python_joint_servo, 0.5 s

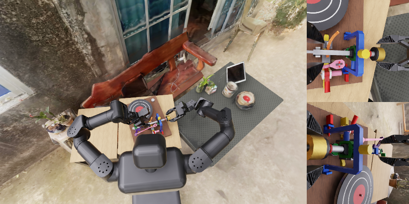R joints -100 -58 134 -87 -61 -29 60, 399 -163 129, -21 84 -50, 97 25 1, 53. L joints -84 46 -71 -126 99 72 11, 352 10 180, 13 -50 -85, -97 -25 -1, 36. Camera -93 -20 1300, 49 -3 -87, -9 -100 -2
right.servo_j([-1.740, -1.016, 2.333, -1.513, -1.069, -0.514, 1.043])
right.gripper.move(0.053)
left.servo_j([-1.467, 0.800, -1.247, -2.201, 1.727, 1.265, 0.185])
left.gripper.move(0.036)

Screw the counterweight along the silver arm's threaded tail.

right.servo_j([-1.665, -1.099, 2.293, -1.516, -0.738, -0.797, 0.709])
right.gripper.move(0.054)
